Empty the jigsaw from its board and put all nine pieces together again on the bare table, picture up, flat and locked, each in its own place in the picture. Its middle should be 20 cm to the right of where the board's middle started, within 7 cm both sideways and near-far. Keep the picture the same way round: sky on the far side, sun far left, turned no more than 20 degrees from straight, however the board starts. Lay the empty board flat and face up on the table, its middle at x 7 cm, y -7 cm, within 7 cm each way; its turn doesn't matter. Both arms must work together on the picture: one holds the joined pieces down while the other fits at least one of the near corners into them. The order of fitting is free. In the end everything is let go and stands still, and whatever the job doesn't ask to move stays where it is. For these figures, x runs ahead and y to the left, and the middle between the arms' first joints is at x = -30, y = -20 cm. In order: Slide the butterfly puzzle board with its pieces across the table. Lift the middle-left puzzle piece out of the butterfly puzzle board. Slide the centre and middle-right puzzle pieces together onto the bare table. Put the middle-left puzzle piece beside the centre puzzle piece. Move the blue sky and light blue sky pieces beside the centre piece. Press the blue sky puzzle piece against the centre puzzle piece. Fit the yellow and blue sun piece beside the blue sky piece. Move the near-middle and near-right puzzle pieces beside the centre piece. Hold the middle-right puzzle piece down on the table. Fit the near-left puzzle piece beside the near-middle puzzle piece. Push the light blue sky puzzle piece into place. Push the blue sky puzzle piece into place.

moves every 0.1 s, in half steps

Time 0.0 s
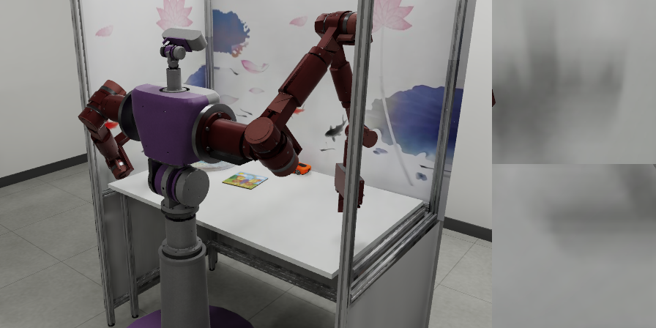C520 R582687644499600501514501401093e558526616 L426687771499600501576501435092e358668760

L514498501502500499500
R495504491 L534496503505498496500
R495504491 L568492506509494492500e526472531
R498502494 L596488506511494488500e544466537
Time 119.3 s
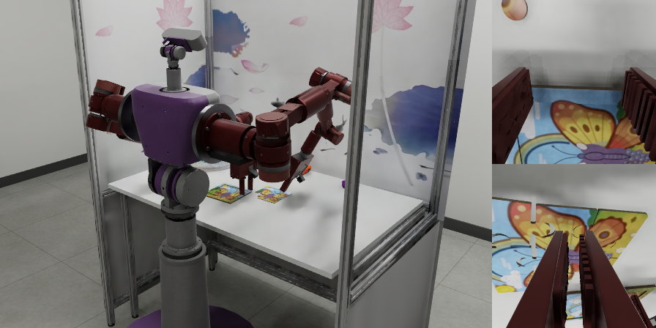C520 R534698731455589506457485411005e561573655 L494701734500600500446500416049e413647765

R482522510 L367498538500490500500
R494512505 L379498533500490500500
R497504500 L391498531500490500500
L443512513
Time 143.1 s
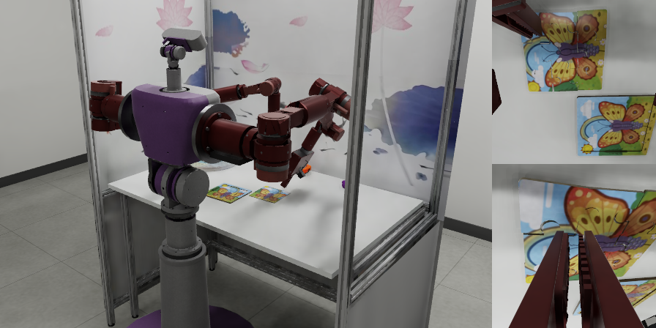C520 R538696738455589506457484411005e562581656 L524667733499600501440500420085e441619756

R578456447
R568464456
R547474471
R527486483
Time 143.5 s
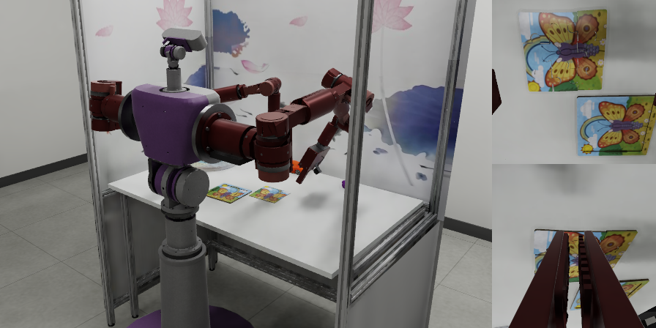C520 R551689731455589507456485411005e570573649 L524667733499600501440500420085e441619756

R512492493
hold
hold
hold
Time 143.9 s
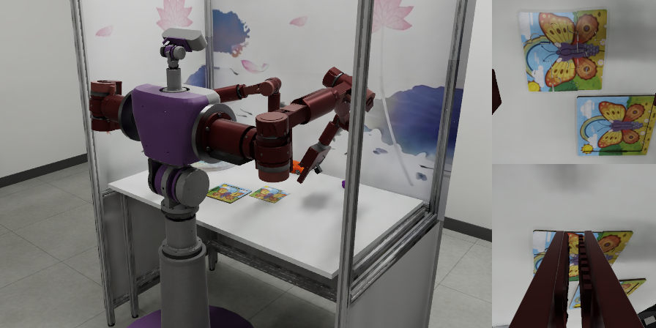C520 R551688730455589507457485411005e570572648 L524667733499600501440500420085e441619756

hold
hold
hold
hold
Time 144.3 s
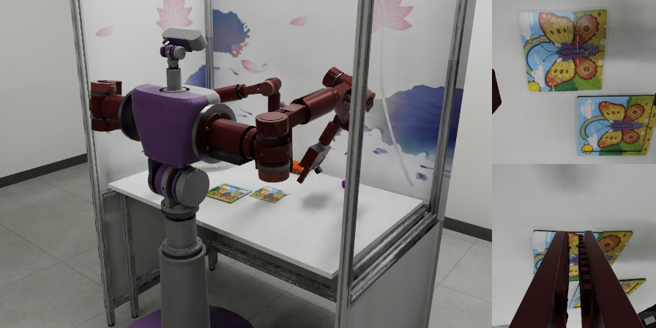C520 R551688730455589507457485411005e570572648 L524667733499600501440500420085e441619756

hold
hold
hold
hold
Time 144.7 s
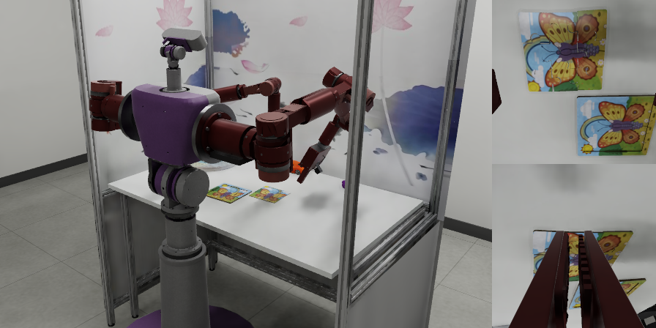C520 R551688730455589507457485411005e570572648 L524667733499600501440500420085e441619756

hold
hold
hold
hold
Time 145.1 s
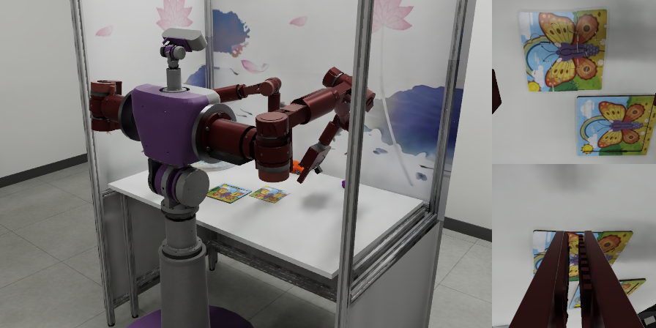C520 R551688730455589507457485411005e570572648 L524667733499600501440500420085e441619756

done
